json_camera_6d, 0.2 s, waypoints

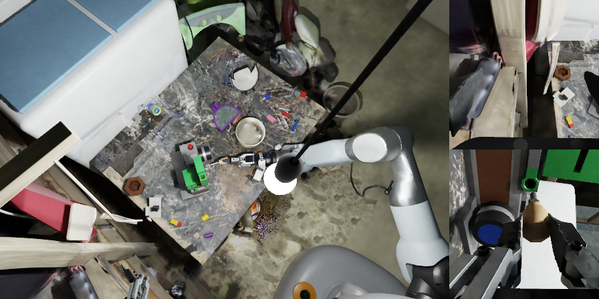R 0 45 1053, -100 2 -5, 4 -21 -98, 23. L -256 287 599, -63 -32 71, 65 -71 26, 92. Camera 1099, 0 -33 -94
{"right": {"position": [0.000, 0.045, 1.053], "rotation": [0.025, 0.978, -0.207, 0.042, -0.208, -0.977], "gripper": 0.023}, "left": {"position": [-0.256, 0.287, 0.599], "rotation": [-0.421, -0.624, -0.658, 0.650, -0.714, 0.261], "gripper": 0.092}}

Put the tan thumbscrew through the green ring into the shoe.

{"right": {"position": [-0.007, 0.046, 1.054], "rotation": [0.022, 0.978, -0.209, 0.044, -0.210, -0.977], "gripper": 0.012}, "left": {"position": [-0.256, 0.287, 0.599], "rotation": [-0.421, -0.624, -0.658, 0.650, -0.714, 0.261], "gripper": 0.092}}
